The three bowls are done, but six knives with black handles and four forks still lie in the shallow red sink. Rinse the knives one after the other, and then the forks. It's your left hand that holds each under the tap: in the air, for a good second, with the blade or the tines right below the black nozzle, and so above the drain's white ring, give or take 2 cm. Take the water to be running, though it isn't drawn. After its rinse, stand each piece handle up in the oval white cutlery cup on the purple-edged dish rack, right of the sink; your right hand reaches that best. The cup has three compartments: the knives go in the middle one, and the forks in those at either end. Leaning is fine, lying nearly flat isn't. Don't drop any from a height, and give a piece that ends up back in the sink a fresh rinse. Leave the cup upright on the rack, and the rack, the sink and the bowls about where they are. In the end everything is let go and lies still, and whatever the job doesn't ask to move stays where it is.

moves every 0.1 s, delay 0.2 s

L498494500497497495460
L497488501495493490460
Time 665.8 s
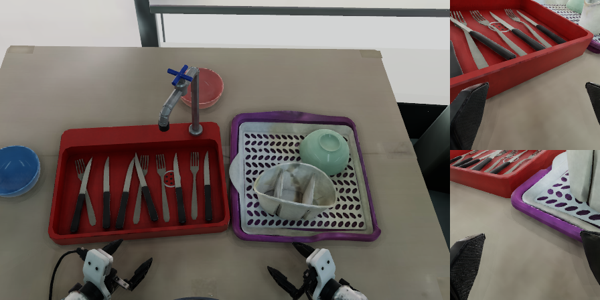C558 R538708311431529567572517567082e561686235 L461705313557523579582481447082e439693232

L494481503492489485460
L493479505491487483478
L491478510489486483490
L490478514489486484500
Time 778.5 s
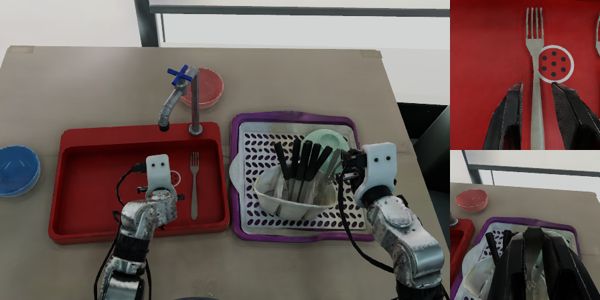C558 R561648343485530594599498516014e576652263 L470708355489573567599500516024e459680286

R507501500
R506501500
R504501500
hold
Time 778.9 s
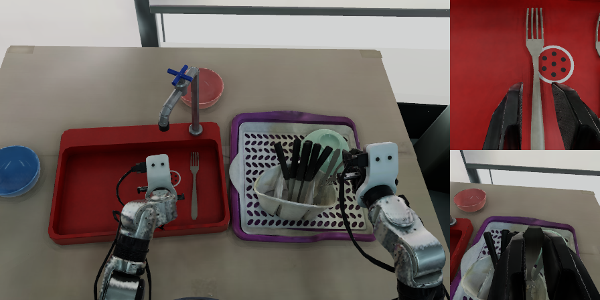C558 R562648343486531594599498515014e576651263 L470708355489573567599500516024e459680286

hold
hold
hold
hold
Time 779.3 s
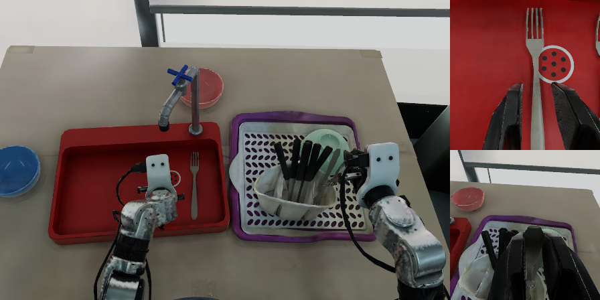C558 R563648343487532594599498514014e576651263 L470708355489573567599500516024e459680286

hold
R500508504497503501490 L501508500
R501517507493506502490 L501515500
R500531512487509503490 L500523500
R499542515482510504490 L500527499
R499547517480511503490 L500523500
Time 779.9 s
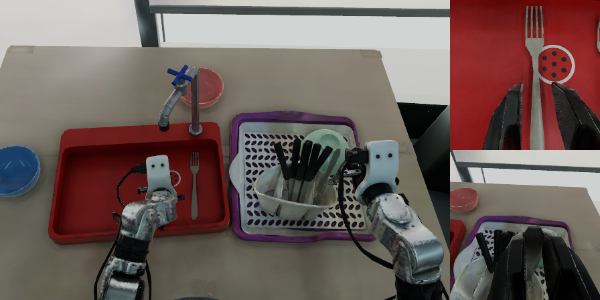C558 R564649344491532594599497510014e575651264 L471709355489573568599499517024e459680285

R500549517479511503490 L500518500
R500537511484507502490 L500511499
R501533510485506501490 L500507498
R502531512486506500490 L501504498
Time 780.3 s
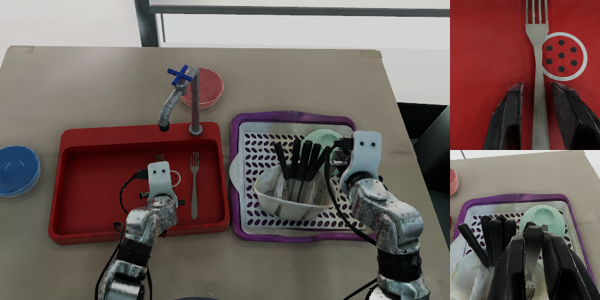C558 R564663351502552586600504496014e570653274 L470716355489573568599500516024e459682284

R498530513486505501490 L501504498
R500527510487504500490 L501504498
R500517505492502499525 L500504498500501501476
R499510502496500499525 L500503498499501501476
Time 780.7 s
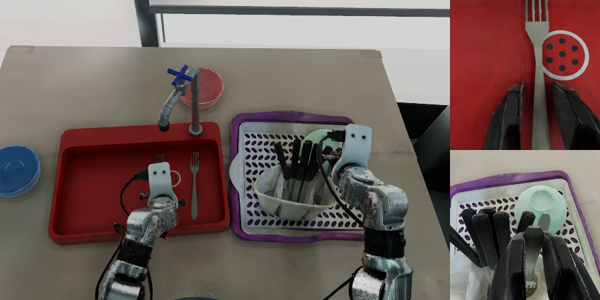C558 R565672355507564577599505487014e565652281 L471717355489572568599500517024e459682284

R496503501499499499519 L498503498499500501488
R494501501 L498503498499500501492
R494501501 L498503498499500501492
R493500502 L498503498499500501492
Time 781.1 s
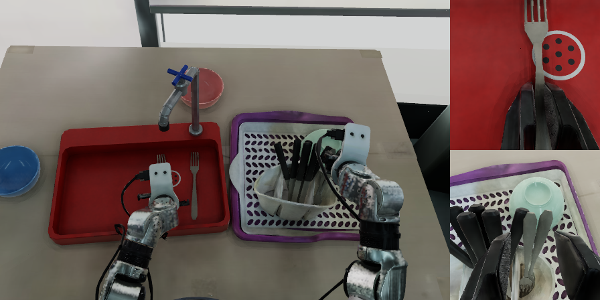C558 R566675356509567573599504484037e564651283 L471717355490572569599499516009e459683284

R494500501 L498503499
R493493493504495497500 L499493499500501494492
R492488485508492494500 L499485499501501487492
R488483479512488492500 L502476498503502479492
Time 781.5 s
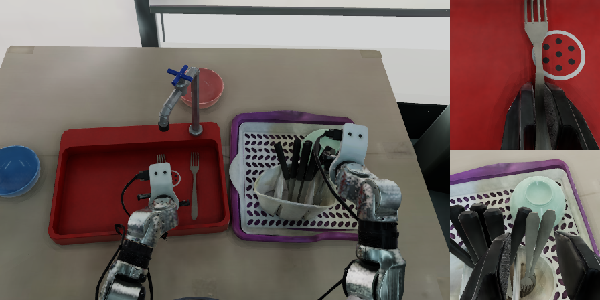C558 R566675356509568573599503484037e563651283 L471717355490572569599499516009e459683284

R483476480517486492500 L507467501506503475492
R480476483519485492500 L510462503508503473492
R478476485520485491500 L510462502509503473492
R477479487519485491500 L510466500508503473492
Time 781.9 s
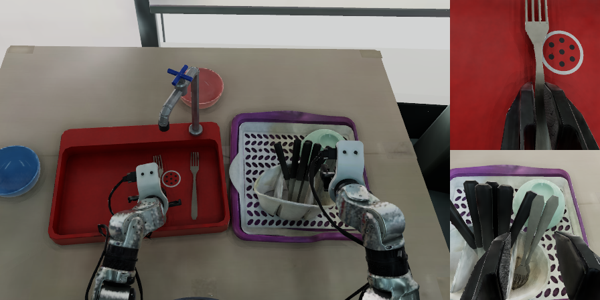C558 R563674348506558581600493498037e570656273 L469713353504573569597482514009e455684282

R479479488520486490500 L509466500509503473492
R480480490520487490500 L509468499509503472492
R481481490520487489500 L509469497509503472492
R481483491520487489500 L508470496509503473492
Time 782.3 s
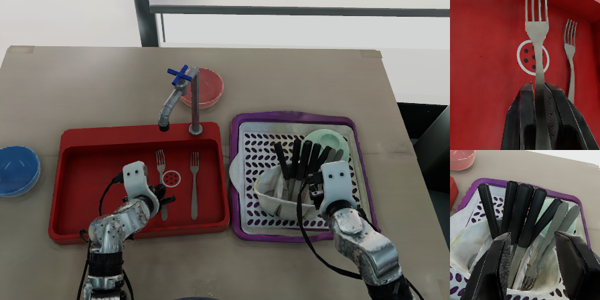C558 R554671343494543590597483515037e575660263 L471705352525565572588454510009e452686279

R481486491519486489500 L508471495509503473492
R480486492520486489500 L507471496510503473492
R479489492519486489500 L507471496510502473492
R479491492519487489500 L507470496511502473492
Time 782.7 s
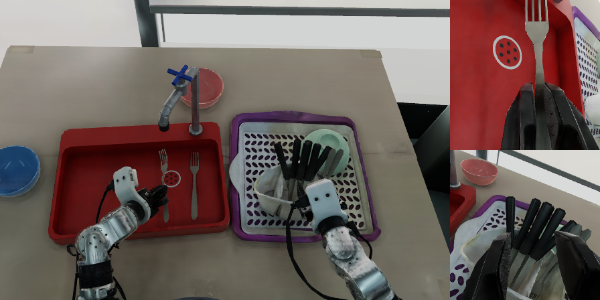C558 R548669339483528595592470525037e576662257 L473701349541553574574433506009e450689276

R478495492518486489500 L507468497511502473492
R477497492517486488500 L506467498511502473492
R477499492517486488500 L505467498511502474492
R479502492516487488500 L504469497511501474492
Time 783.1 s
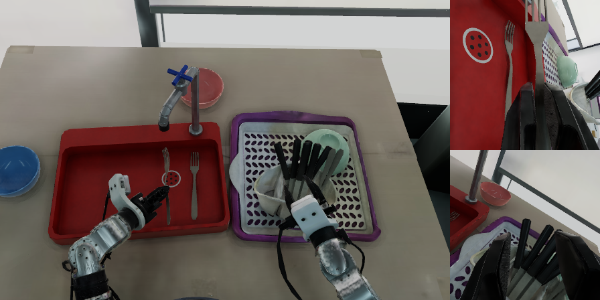C558 R539667336467508594582452533037e576667252 L475695346557531576550414497009e450692272

R479504492516487489500 L503469497511501474492
R478505492516487488500 L503470498511501475492
R477506492515487488500 L501471499511501476492
R476507491515487488500 L500478500508500483492
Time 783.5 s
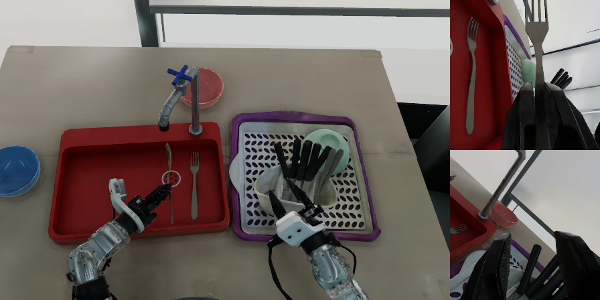C558 R532666334454496588571438534037e574670251 L477690345563510577529405489009e451693269

R476509492515487488500 L499483501505499490492
R476511492515487488500 L498487501504499495492
R476513492515487488500 L498488501504499496492
R476514493515488488500 L498489502504499497492
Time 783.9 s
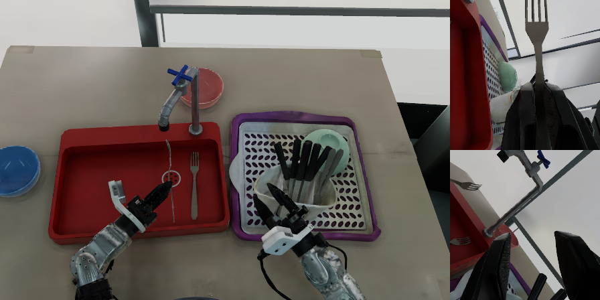C558 R523667331439486578557423531037e572673254 L478685344564494576511402483009e453694269

R475514493515488488500 L498489502503499497492
R475517494515488488500 L499491501502500498492
R474518495515488488500 L500492501
R474521496515489488500 L500495501
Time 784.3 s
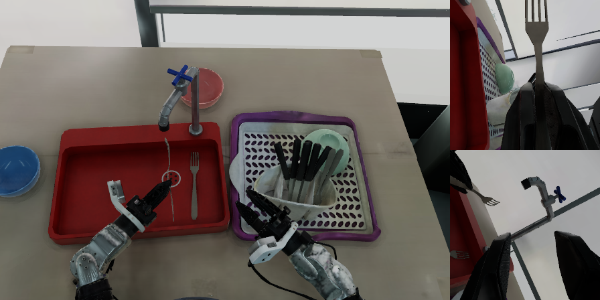C558 R513670329424481562539410520037e568677260 L477684344564491577509402481009e453694269

R473523496515489488500 L500498500
R472525498515490488500
R470525499516490488500
R467524500515490489500
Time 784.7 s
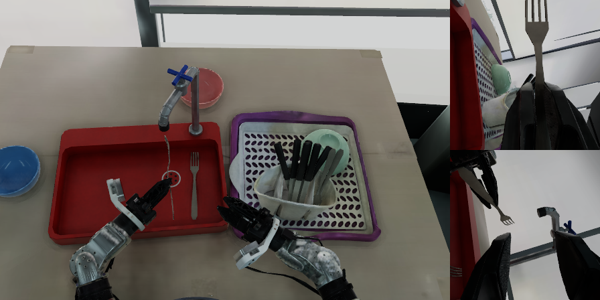C558 R504674328415480548526404507037e564679266 L477682345564490576508402480009e453694269

R465524501514491489500
R474519501509493492500
R477514502507496493500
R479509503505497495500
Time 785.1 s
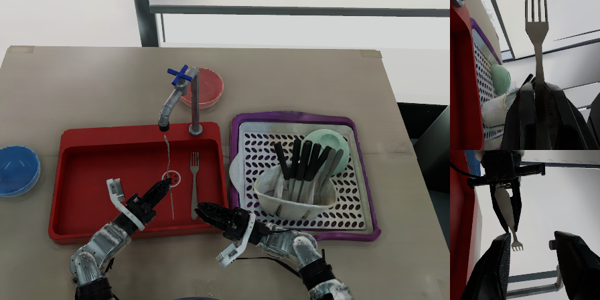C558 R491681328406484531513402488037e556680276 L477682345564490576508402480009e453694269

R477506504504497497500
R482505504503498498500
R488504503
R490502503501500499500
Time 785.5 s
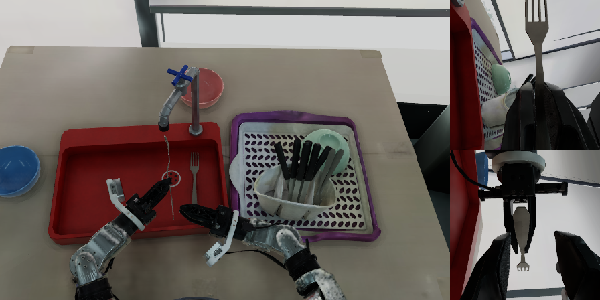C558 R483684328404488526507402481037e551679280 L477682345564490576508402480009e453694269

R491500503
R490499503
R491499503
R491499503501500500500
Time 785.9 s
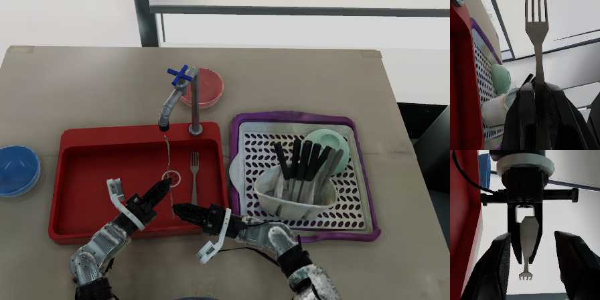C558 R479685329404489525506402480037e548679282 L477682345564490576508402480009e453694269

R491499503
R493499502
R496499501
R498499500
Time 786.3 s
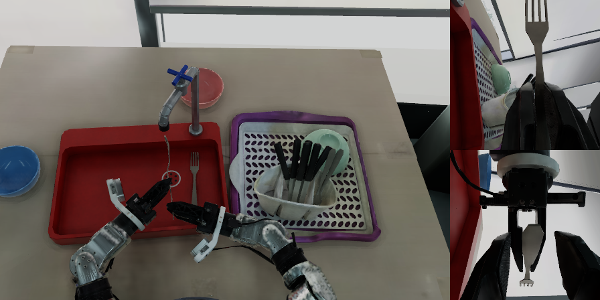C558 R476685330404490524505402479037e546679283 L477682345564490576508402480009e453694269

R499498500500500501463
R499498500500500501463
R499498500500500501477
R499498500500500501487
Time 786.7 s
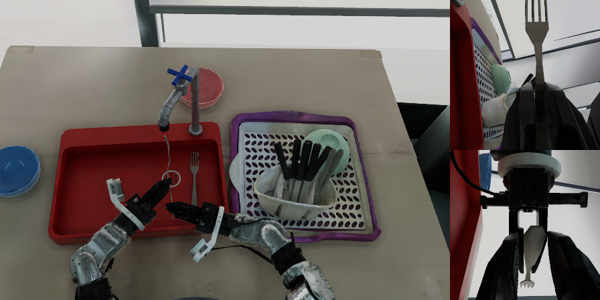C558 R476685330404490525505402479019e545679283 L477682345564490576508402480009e453694269

R499498500500500501487
R499498500500500501487
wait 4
L500500500500500500528
L500500500500500500528
L500501500500500500520
hold
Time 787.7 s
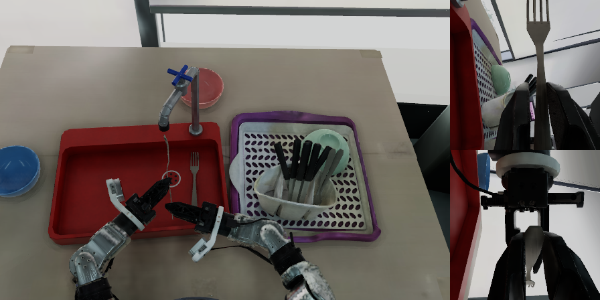C558 R476685330404489525506402479014e545679283 L477682345564490576508402480023e453694269

hold
hold
hold
R509495500495500503490
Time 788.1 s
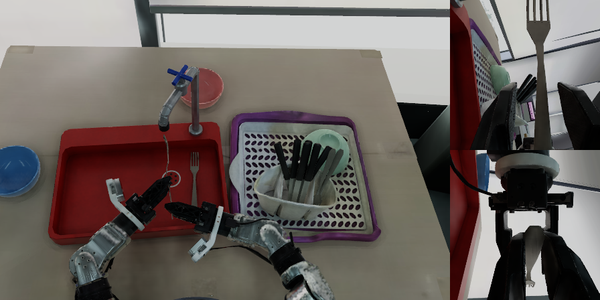C558 R475685330404489525506402479014e545679283 L477682345564489576508402480034e453694269

R518489499490500506490
R526481499483500510490 L502504501499499505500
R528478500480500511490 L503507502498499510500
R527475501479501513490 L505509503496499515500
R526475502479501513490 L507511503495500517500
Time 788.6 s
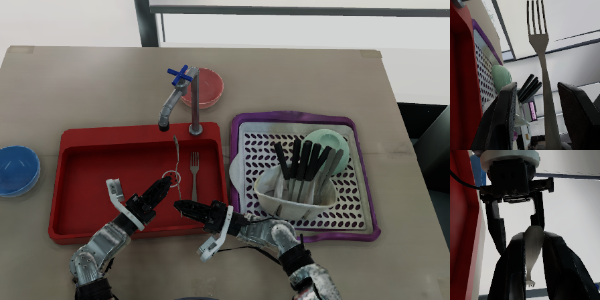C558 R480682330404487527510401489014e548679282 L477682345564490577509402480034e453694269

R523475503479502513490 L507509503496500518500
R522475505479502512490 L507510503496500519500
R520476507479503512490 L507510504496500519500
R520477509478504512490 L507510504497500519500
